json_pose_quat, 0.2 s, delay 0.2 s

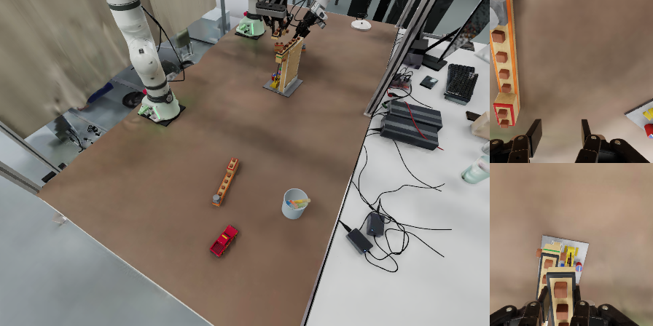R 449 -133 366, -4 24 -97, -99 -11 1, 31. L 400 337 124, -37 -37 -85, 65 -76 5, 49. Camera 850 -1135 850, -29 50 -82, 87 49 -1
{"right": {"position": [0.449, -0.133, 0.366], "rotation": [0.078, -0.738, 0.663, 0.095], "gripper": 0.031}, "left": {"position": [0.400, 0.337, 0.124], "rotation": [0.118, 0.905, 0.325, -0.248], "gripper": 0.049}}

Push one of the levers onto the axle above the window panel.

{"right": {"position": [0.473, -0.056, 0.376], "rotation": [0.091, -0.700, 0.702, 0.096], "gripper": 0.000}, "left": {"position": [0.380, 0.392, 0.083], "rotation": [0.077, 0.926, 0.270, -0.251]}}
